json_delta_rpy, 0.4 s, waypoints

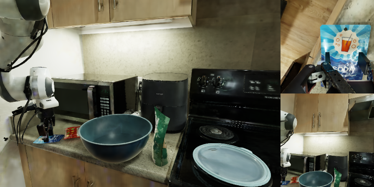R 479 393 14, 0 0 -100, 86 51 0, 52. Camera -19 -323 406, 89 39 -22, 40 -92 0

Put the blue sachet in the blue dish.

{"arm": {"position": {"x": 0.7, "y": -78.2, "z": 142.7}, "rotation": {"roll": -0.3, "pitch": 0.2, "yaw": 7.9}, "grip": 0.14}}
